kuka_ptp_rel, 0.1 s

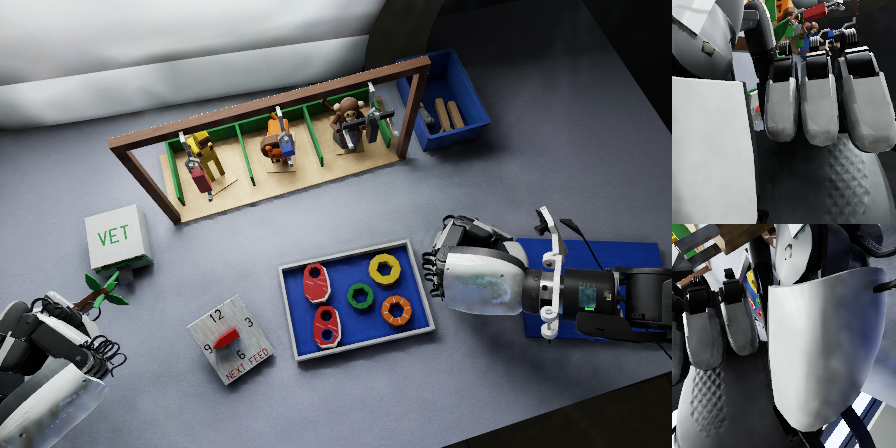R joints -66 -61 62 -29 47 -119, 412 -189 25, 62 -8 -78, -12 -99 1, 35, tips 22 104 81, 26 46 88, 23 74 8, 41 72 -2, 58 70 -13. L joints 97 -46 55 9 -84 146, 388 310 150, 80 20 -57, 20 -98 -5, 12, tips 34 -90 68, 36 -56 74, 15 -76 6, 30 -74 -6, 46 -72 -18. Camera 225 27 636, 36 -7 -93, -20 -98 0

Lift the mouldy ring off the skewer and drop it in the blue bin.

R: PTP_REL {A1 1.33, A2 2.09, A3 -1.64, A4 -1.12, A5 -1.03, A6 1.53}
R: GRIP(20.2)
L: GRIP(0.0)
